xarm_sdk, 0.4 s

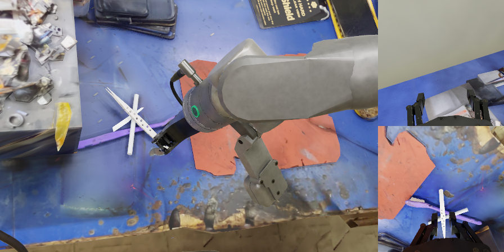R 351 56 54, 11 12 -99, -72 69 0, 19. L 460 334 317, 93 -24 -27, -25 -97 0, 72. Camera 145 215 720, 30 -26 -92, -7 -96 26
right.set_servo_cartesian([350.9, 55.7, 54.1, 179.7, 9.4, -133.8])
right.set_gripper_position(225)
left.set_servo_cartesian([460.4, 334.2, 317.4, -179.1, -74.3, -15.5])
left.set_gripper_position(850)

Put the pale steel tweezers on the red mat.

right.set_servo_cartesian([349.0, 51.7, 34.1, 180.0, 11.4, -132.7])
right.set_gripper_position(223)
